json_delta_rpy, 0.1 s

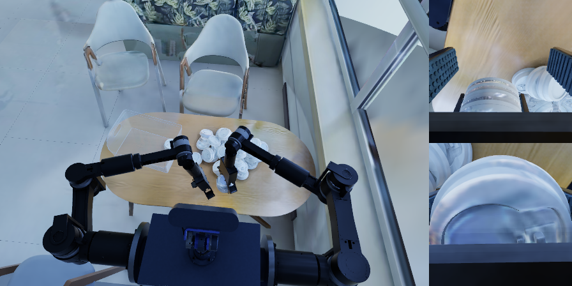R 402 -62 92, -1 0 -100, -87 -49 1, 81. L 372 21 108, 13 -24 -96, 87 49 0, 84. Camera -133 -24 1296, 54 3 -84, 9 -100 3

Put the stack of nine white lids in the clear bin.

{"right": {"position": {"x": 0.5, "y": 3.6, "z": -0.2}, "rotation": {"roll": 0.0, "pitch": 0.0, "yaw": -0.2}, "grip": 0.90}, "left": {"position": {"x": 1.6, "y": -3.8, "z": -2.5}, "rotation": {"roll": 0.1, "pitch": -0.2, "yaw": 0.0}}}
